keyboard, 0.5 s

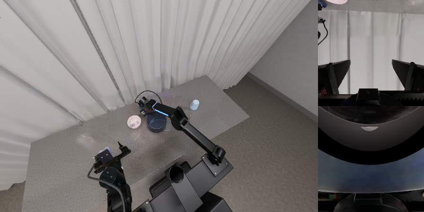R -120 870 467, -24 93 28, -77 0 -64, 48. L -251 578 96, -49 34 80, -85 0 -52, 85. Camera 884, 0 85 52, 100 0 0

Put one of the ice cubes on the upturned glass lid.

R> d5 r70 s28 i3 q13 j1
